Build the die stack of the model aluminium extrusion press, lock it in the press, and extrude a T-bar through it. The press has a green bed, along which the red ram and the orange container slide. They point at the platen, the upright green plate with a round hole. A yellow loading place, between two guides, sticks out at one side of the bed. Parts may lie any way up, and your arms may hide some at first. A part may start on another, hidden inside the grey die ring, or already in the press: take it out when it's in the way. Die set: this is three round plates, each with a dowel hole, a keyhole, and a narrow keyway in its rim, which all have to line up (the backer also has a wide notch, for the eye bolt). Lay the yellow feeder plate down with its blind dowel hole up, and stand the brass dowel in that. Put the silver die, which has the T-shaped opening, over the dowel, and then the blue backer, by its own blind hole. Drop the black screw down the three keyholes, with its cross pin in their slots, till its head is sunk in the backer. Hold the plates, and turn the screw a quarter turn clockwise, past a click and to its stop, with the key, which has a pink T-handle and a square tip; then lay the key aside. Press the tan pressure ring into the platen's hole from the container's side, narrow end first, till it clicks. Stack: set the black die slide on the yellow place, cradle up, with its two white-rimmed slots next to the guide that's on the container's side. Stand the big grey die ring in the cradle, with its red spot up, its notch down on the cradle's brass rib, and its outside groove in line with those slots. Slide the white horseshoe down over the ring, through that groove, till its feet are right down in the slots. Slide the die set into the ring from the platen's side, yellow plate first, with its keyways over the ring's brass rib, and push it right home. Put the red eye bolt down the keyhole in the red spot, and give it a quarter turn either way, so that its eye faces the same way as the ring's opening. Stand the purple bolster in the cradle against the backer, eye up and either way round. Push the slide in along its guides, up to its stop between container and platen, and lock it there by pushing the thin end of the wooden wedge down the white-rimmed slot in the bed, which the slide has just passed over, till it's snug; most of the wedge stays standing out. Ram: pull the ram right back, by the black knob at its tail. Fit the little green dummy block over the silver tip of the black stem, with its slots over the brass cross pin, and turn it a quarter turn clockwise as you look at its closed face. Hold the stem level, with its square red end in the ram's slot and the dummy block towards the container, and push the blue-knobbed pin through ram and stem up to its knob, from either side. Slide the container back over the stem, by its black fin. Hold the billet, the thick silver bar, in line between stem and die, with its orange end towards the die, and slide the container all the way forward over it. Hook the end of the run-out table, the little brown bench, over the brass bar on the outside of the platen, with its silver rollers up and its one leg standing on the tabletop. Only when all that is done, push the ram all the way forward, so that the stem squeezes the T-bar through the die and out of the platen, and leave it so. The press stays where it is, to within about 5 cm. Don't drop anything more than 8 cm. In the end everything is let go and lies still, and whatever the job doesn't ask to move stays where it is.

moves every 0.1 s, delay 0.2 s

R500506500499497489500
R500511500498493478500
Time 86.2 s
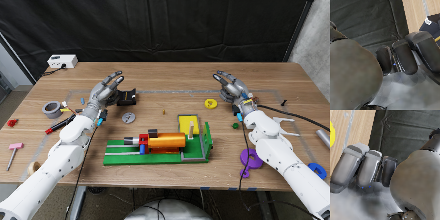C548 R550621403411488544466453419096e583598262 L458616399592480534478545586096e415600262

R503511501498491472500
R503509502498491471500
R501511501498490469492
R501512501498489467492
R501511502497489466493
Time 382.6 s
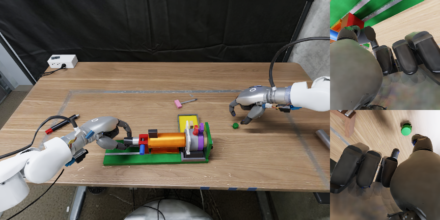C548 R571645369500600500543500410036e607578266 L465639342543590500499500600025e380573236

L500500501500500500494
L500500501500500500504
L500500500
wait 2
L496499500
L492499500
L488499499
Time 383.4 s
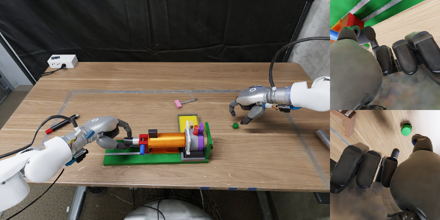C548 R571645369500600500543500410036e607578266 L465639342542591500499500600024e380572236

L486499499
L483499499
L482499499
L482499499e498496493
L482499499e500498492
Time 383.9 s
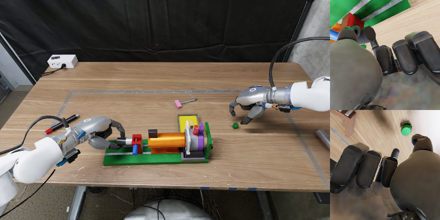C548 R571645369500600500543500410036e607578266 L458639342542591500499500600024e378569235

L482499499
L482499499
L482499499
L482499499
L482499499e501502493
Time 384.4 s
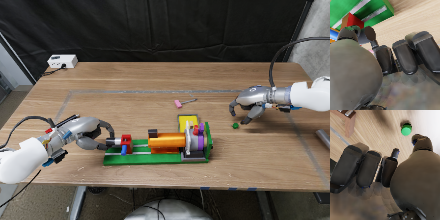C548 R571645369500600500543500410036e607578266 L449639342542591500499500600024e377566232

L482499499e502504492
L484499499
L487499499
L490499499
L495499500
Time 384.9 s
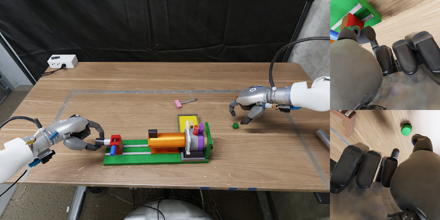C548 R571645369500600500543500410036e607578266 L440639342542591500499500600024e377566230

L496499500
L494499500e502503497
L493499500e502504497
L493499500
L493499500
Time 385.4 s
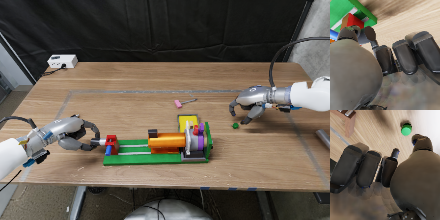C548 R571645369500600500543500410036e607578266 L436639342542591500499500600024e377566229

L496499500
hold
hold
hold
L498499500
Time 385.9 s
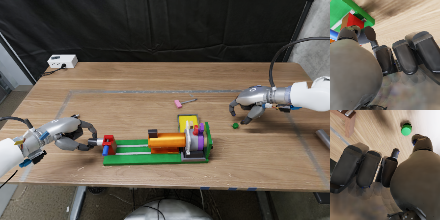C548 R571645369500600500543500410036e607578266 L434639342542591500499500600024e377566229

L496499500
L496499500
L497500500
L498500500
L497500500
L498500500
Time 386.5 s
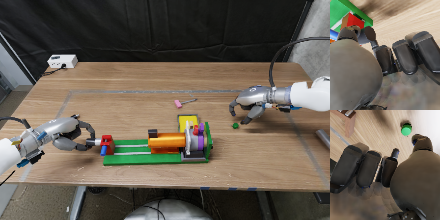C548 R571645369500600500543500410036e607578266 L432639342542591500499500600024e377566229

hold
L498500501
L498500501
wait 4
L498500501501500500521
L498500501501500500521
L499500501500500501511
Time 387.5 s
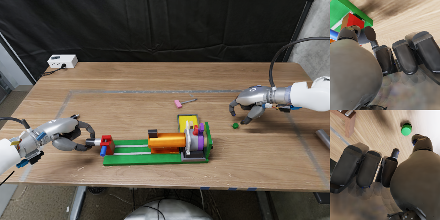C548 R571645369500600500543500410036e607578266 L432639341543590500500500600026e377566229

hold
hold
hold
hold
L498490500
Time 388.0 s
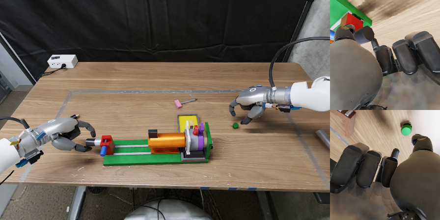C548 R571645369500600500543500410036e607578266 L432639342542591501499500600040e377565228

L495481500
L485481505500497500500
L477487508500493500500
L471498513500490500500
L470506515499488500500
L469510517499487500500
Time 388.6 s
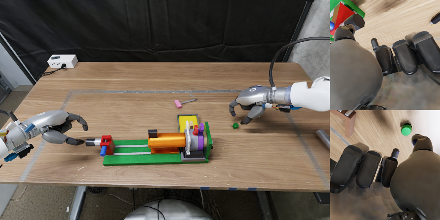C548 R571645369500600500543500410036e607578266 L425632345542591503494499600040e376563227

L470509518500487499500
L469510518500487499500
L468510518500487500500
L479506513500491500500
L479506513500491499496
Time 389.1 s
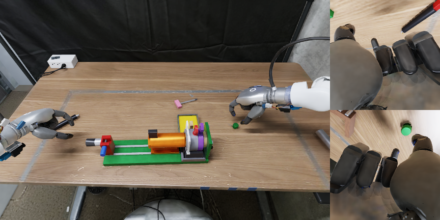C548 R571645369500600500543500410036e607578266 L410637353540591512472500596040e377566227

L473508516500489499500
L468510518500487500500
L478506513500491500500
L479506514500491500500
L475508515500489499500e507514507
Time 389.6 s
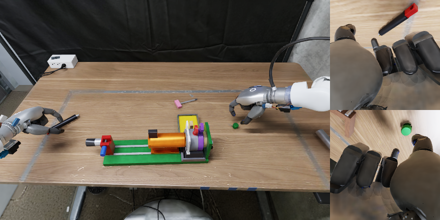C548 R571645369500600500543500410036e607578266 L398640361537591519456500590038e379570230

L475508515501489499500e507515507
L484505511501493499500
L487504509500494500500
L487504508500494500500
L488504507500495500500
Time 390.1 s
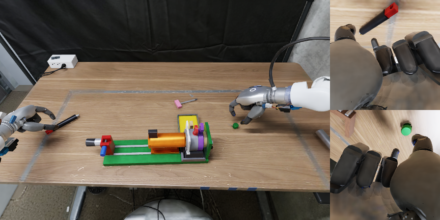C548 R571645369500600500543500410036e607578266 L388643367534591525443499582038e381575233

L490504505500496499500
L492503505500496499500
L493503504500497500500
L494503504500497500500
L493504503500497500500
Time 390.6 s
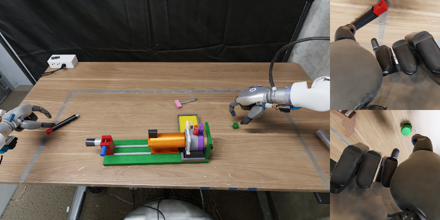C548 R571645369500600500543500410036e607578266 L383644370533591527437499578038e382577235

L494504503500497499500
L496503502
L498502500
L500501499
hold
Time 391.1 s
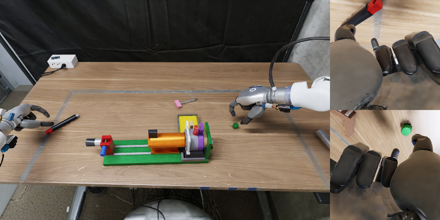C548 R571645369500600500543500410036e607579265 L380645372532590529434499576038e383578236

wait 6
R500503500500509499500 L501512501
R500505500500519497500 L503523502
R498509494500521497500 L504527502
R493511491500521499500 L503523503
R492511491500521499500 L502517503
R492510493500521499500 L501514503
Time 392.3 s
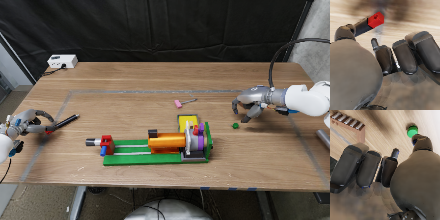C548 R573645371505600500518500402036e607584256 L382653372532590528434500575038e385581238

R491509494500521500500 L501508502499500500472
R491508495500521500500 L500503501499500500472
R489510495500520500500 L498501500500499500494
R488511496500519500500 L499501500500499500495
R488515497499511501500 L499501500500500500495
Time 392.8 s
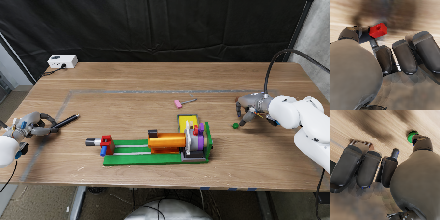C548 R574649370510600499478501402036e599594246 L382658373532590528434500575017e387583240

R488517498499503502500 L499501499500500500504
R496516500
R498515500
R497510499500500501474
R496505499500500501474
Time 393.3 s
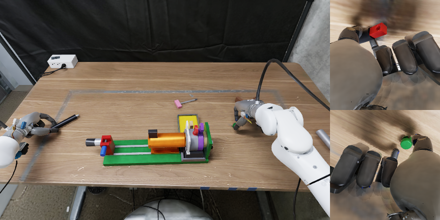C548 R572655369509600497465501406036e592598246 L382658373532590528434500575017e387584240

R497503499500500501490
R497502499500500500495
R497502499499500500495
R497503498499500501495
R497502499500500501505
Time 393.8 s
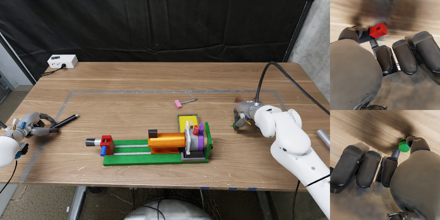C548 R572656369509600498465501406019e592599245 L382658373532590529434500575017e387584240

R498502499
R499502498
R500502498
R500502498
R500502498
R500502498
R500502498
R500497498 L500496500
R500492498 L500491500
R500482500 L501481501
